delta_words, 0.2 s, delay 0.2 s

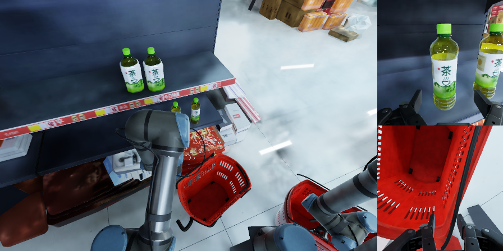R 698 1072 183, -11 99 10, -35 6 -94, 42. L -51 869 708, -2 27 96, 100 0 2, 88. Camera 1517, 2 78 63, 100 -3 0

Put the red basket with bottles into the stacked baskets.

R left 110 down 6 away 89 tipnear 4 ccw 22 tipleft 11 open 18 L up 1 near 7 tipaway 0
